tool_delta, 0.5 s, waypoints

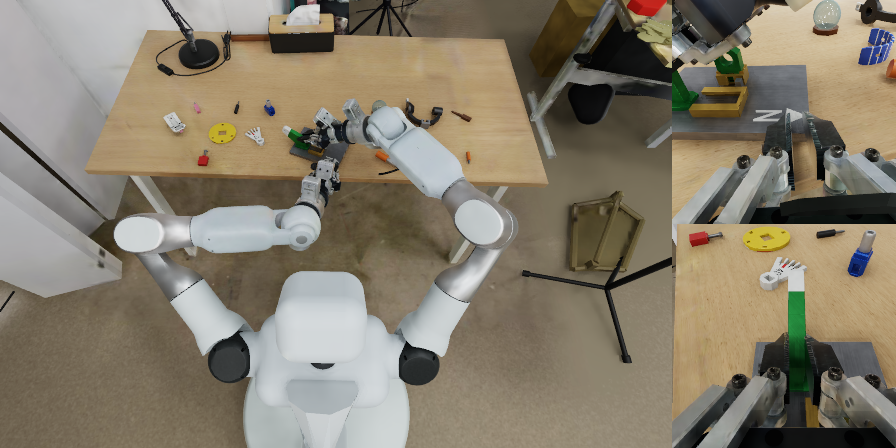R -99 829 745, -80 51 32, 38 0 93, 12. L 3 853 667, 27 34 90, 96 0 -29, 9. Camera 877, 1 88 48, 100 -1 0

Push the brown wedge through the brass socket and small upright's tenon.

R494499493500500501488 L492501502501500500499
